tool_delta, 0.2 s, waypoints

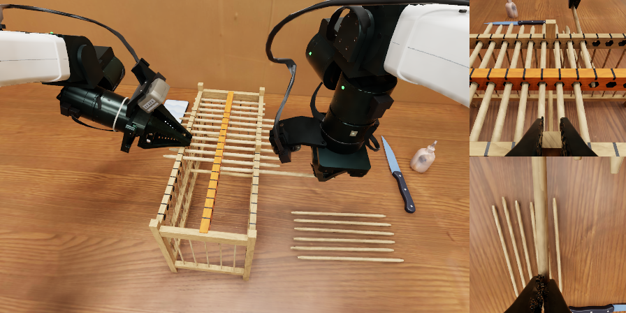R 154 348 267, 3 100 6, 10 -6 99, 5. L -87 336 335, 90 41 -10, -11 0 -99, 12. Camera 523, 1 75 66, 100 -2 0

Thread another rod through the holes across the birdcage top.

R501500501501501500495 L495499502499499498488
